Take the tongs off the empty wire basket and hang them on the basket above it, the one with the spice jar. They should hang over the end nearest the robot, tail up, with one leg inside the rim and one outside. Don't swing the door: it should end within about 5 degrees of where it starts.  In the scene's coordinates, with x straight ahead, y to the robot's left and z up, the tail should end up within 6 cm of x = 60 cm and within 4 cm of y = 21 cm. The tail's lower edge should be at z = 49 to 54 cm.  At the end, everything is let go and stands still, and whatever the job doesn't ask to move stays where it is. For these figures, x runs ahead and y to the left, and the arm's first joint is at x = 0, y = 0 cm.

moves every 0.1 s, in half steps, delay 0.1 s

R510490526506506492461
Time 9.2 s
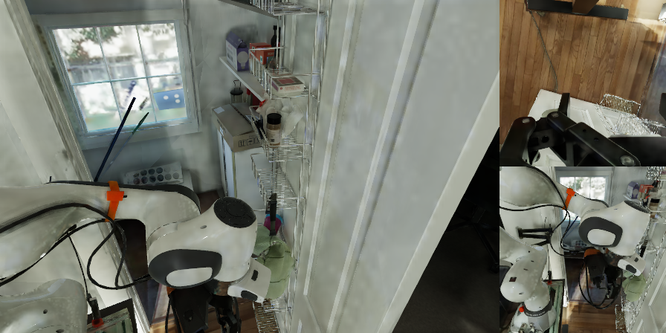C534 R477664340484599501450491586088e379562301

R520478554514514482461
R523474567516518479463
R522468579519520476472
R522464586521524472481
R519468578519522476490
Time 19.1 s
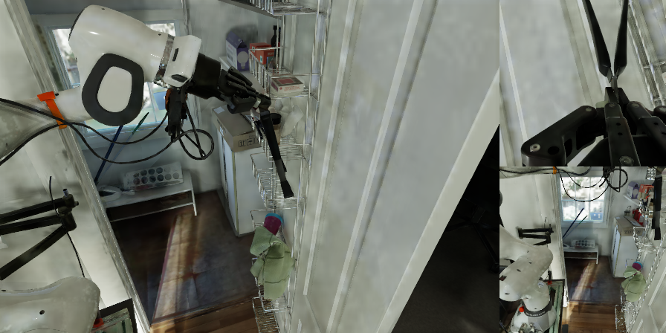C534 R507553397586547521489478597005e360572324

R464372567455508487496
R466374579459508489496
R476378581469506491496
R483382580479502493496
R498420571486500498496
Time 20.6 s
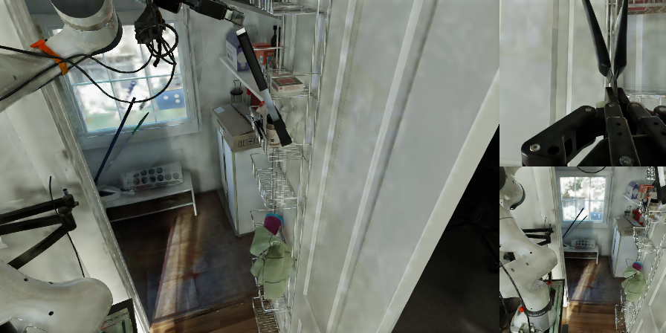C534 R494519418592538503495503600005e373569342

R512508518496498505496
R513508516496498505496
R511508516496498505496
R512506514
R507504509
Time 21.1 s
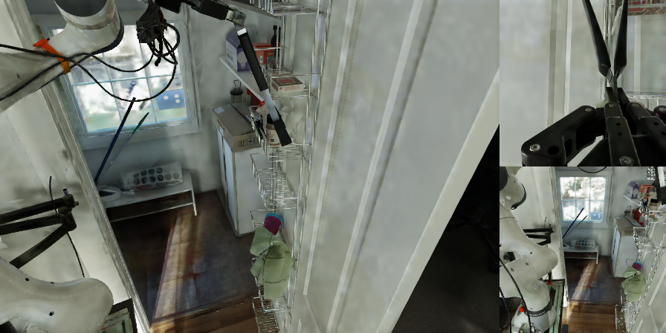C534 R495520419592539503495503600005e374568343

R502502505
hold
hold
hold
hold
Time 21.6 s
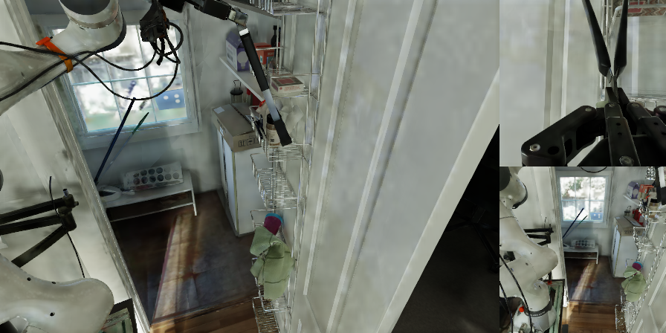C534 R496520420592540504494504600005e376568343

hold
hold
R505516498500500504496
R513530499502502512496
R519546502502500510496
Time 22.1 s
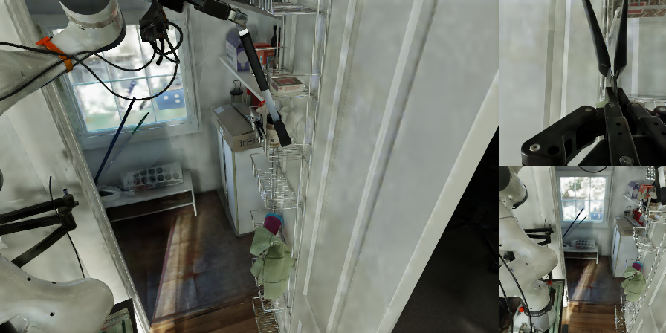C534 R496521420591541503495505600005e376568343

R522554505503500508496
R522562501
R519566497
R514568493507498499496
R511576485507498499496
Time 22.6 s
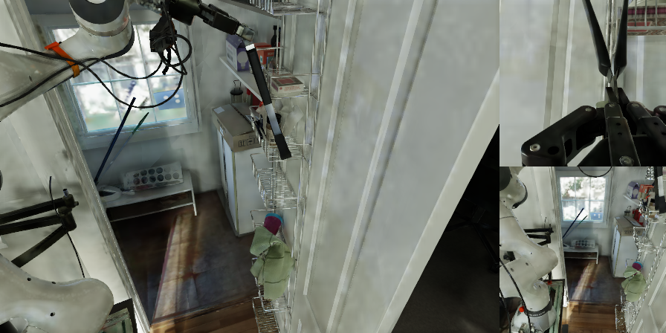C534 R500529420589545502495507600005e376568343

R511576481507500499496
R509574480508500497496
R509572484508502497496
R509574489508502497496
R511576496508502497496
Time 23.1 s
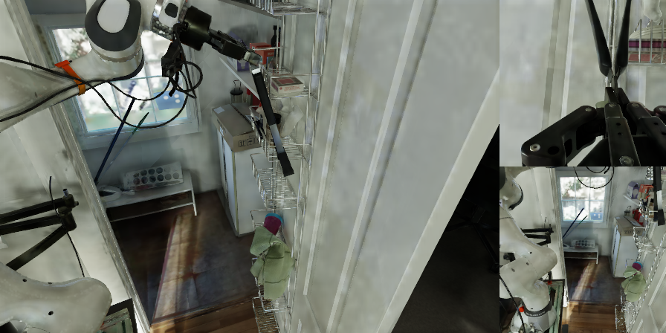C534 R503541419589546502494508599005e371569341

R511580505508502497496
R515584511508502497496
R517586516508502497496
R521586516508502497496
R527584514508504497496
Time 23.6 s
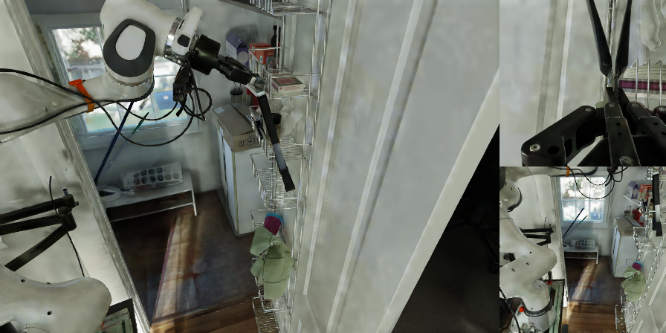C534 R507556422588547502493509599005e369571342

R530578511507504499496
R533572510505504498496
R533564510504504502496
R534558512504504506496
R532548516498506510496
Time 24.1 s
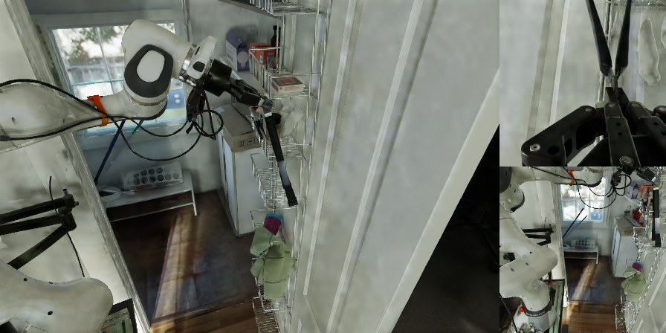C534 R512570424587549500494511599005e370571346

R531544518493506512496
R531540520490506513496
R529538519489504515496
R526542516493502517496
R524548515495502517496
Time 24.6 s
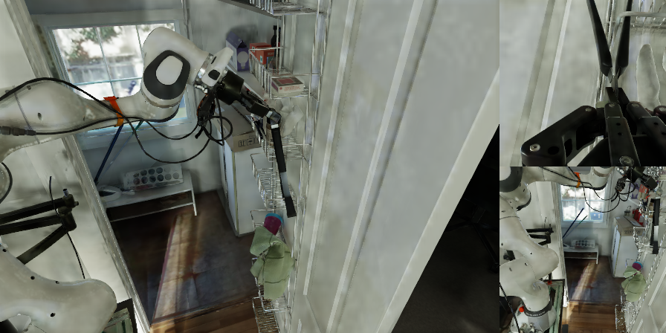C534 R517579427583555494496517599005e377570350

R518534510498500514496
R516534509499500513496
R513532506500500511496
R511534505500500509496
R507528503501500507496
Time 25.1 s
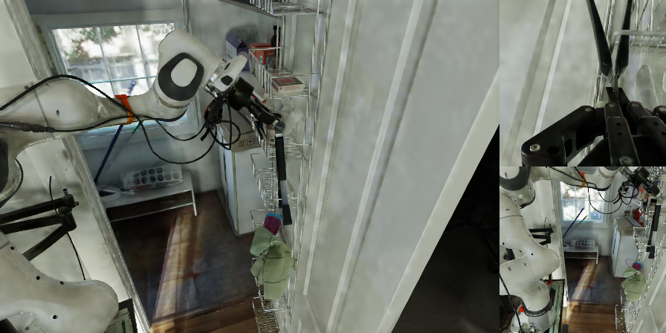C534 R520587428578562492495518598005e383568351

R506524501501500507496
R504522500
R504524500502500505496
R504526500
R503528497502500505496
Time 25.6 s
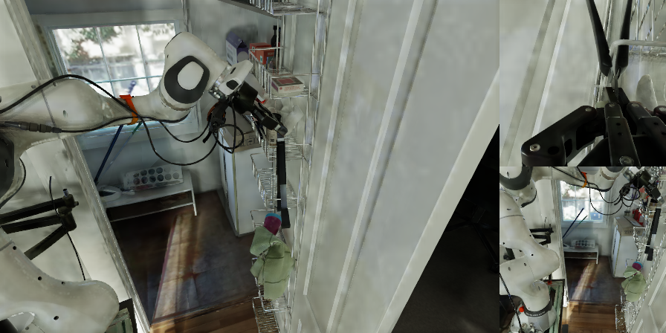C534 R522590428576565493494517598005e385567351

R503530497
R503526497
R502520501
R500516500
R499512502
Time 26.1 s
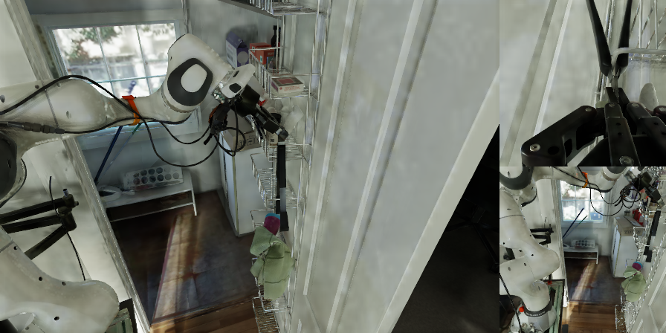C534 R522592428574567493494517598005e386567350

R499512502
R499512502
R499512502
R501508503
R501504503
hold
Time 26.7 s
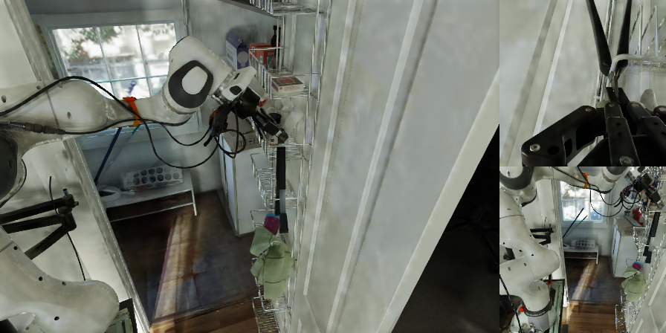C534 R522594428574567493494517598005e386567350

hold
hold
hold
hold
hold
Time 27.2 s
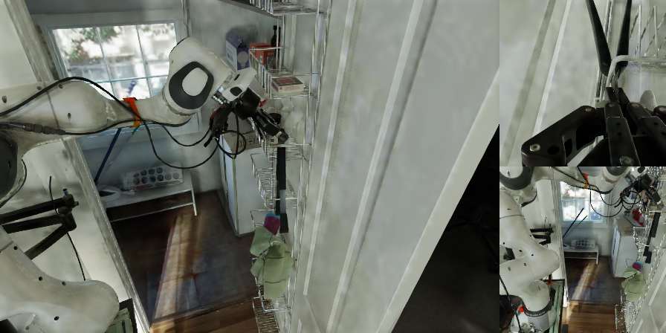C534 R522594428574567493494516598005e386567350

hold
hold
hold
hold
R497498501500500500535
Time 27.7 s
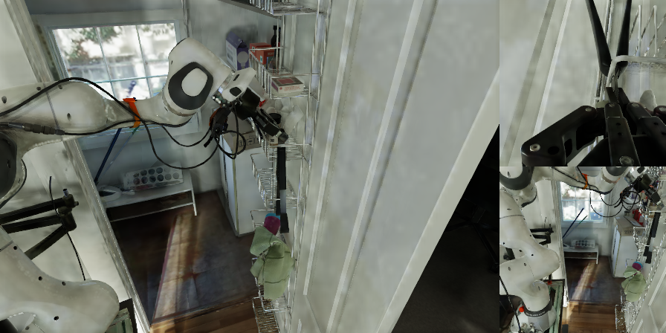C534 R522594428574566493494516598005e386567351

R498498499500500500535
R498498499499500502533
R499500497499502502525
R500502496499502502516
R500502496499502502508
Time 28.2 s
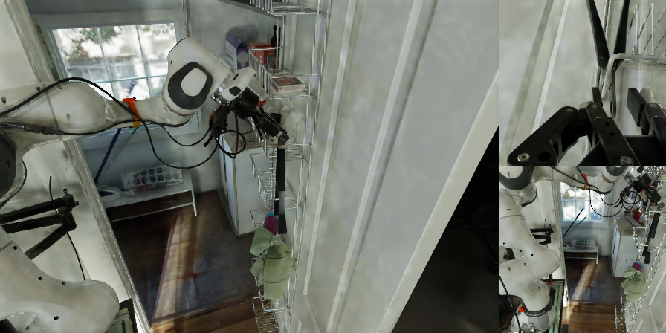C534 R522594428575566494494516599036e385567351

R500502496
R500502496
R500502496
R500502496
hold
hold
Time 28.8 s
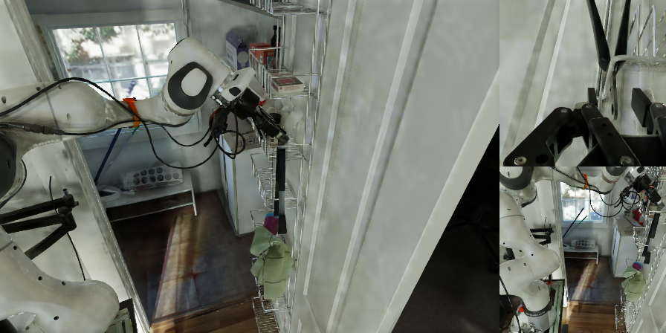C534 R522594428575566493494516599040e385567351

hold
R465466505499500502540
R430434507500498500540
R398408510500498500540
R377396512500498500537
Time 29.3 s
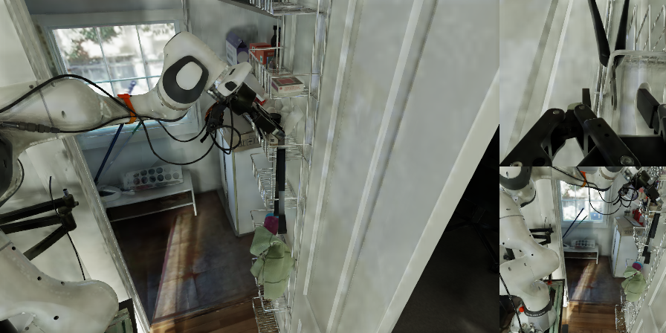C534 R518589428574567493495516599055e384567350

R407426508498498499529
R446460503498498499520
R484490497497498501512
R503506493
R508508492
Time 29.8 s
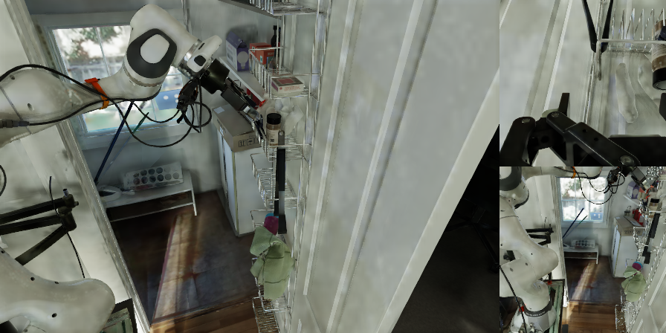C534 R503577430575566493495515599088e378568347

R506506496
R505506498
R503506499
R502504501
hold
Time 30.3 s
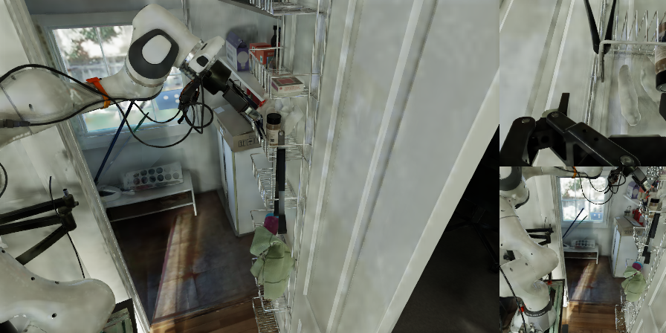C534 R504578429574567493495516599088e378568347

hold
hold
hold
hold
hold
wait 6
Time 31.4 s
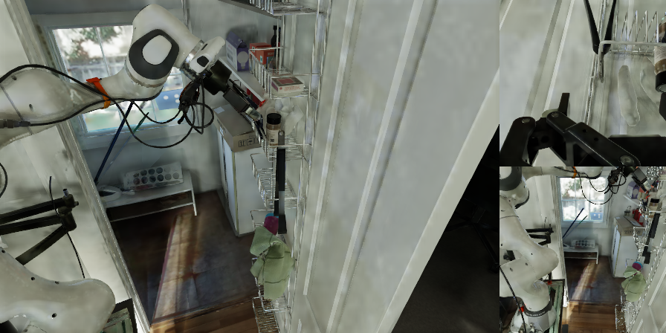C534 R504578429574567493494516598088e378568347

hold
hold
hold
hold
hold
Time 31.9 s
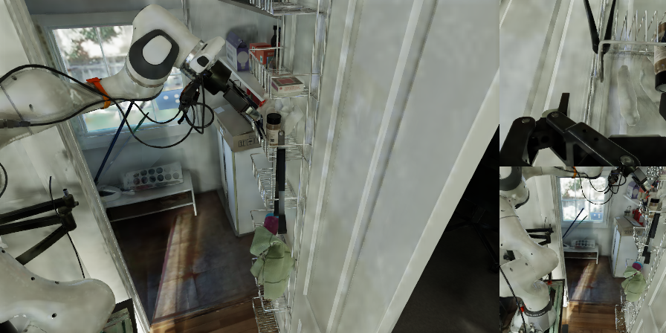C534 R504578429574567493494516598088e378568347

done
